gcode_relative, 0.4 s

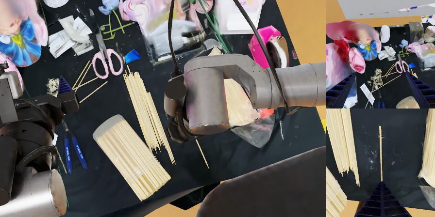R 270 -60 46, -1 4 -100, 4 -100 -4, 1. L 437 216 244, 80 -13 -58, -15 -99 3, 103. Camera 155 60 1009, 20 -7 -98, -35 -94 0

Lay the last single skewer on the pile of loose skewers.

T1 G91 G1 X37.5 Y38.0 Z-2.6 A2.0 B-0.2 C-1.9 S0.0
